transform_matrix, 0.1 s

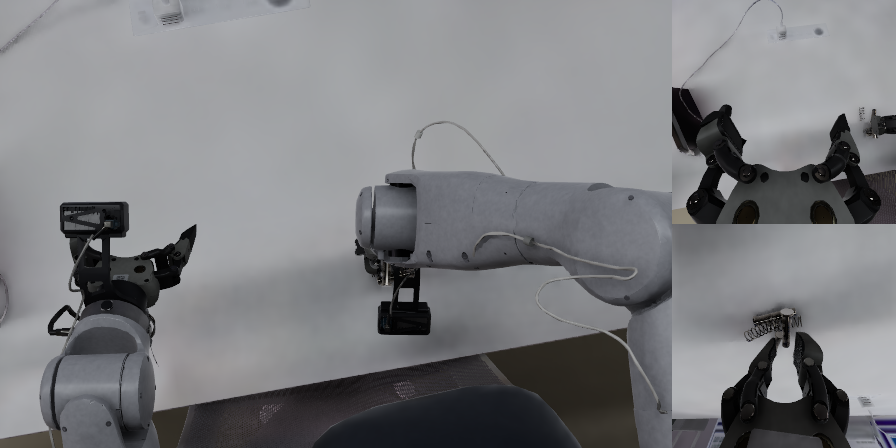R 404 -73 37, 0 0 -100, 18 98 0, 24. L 456 236 228, 80 -13 -58, -15 -99 2, 121. Camera 185 42 1272, 22 -4 -97, -18 -98 0
right matrix: -0.983 0.181 0.004 0.404 0.181 0.983 0.004 -0.073 -0.003 0.004 -1.000 0.037; gripper: 0.024
left matrix: 0.577 -0.147 0.803 0.456 -0.067 -0.989 -0.133 0.236 0.814 0.023 -0.580 0.228; gripper: 0.121

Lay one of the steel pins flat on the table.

right matrix: -0.983 0.182 0.003 0.403 0.182 0.983 0.003 -0.073 -0.002 0.003 -1.000 0.031; gripper: 0.023
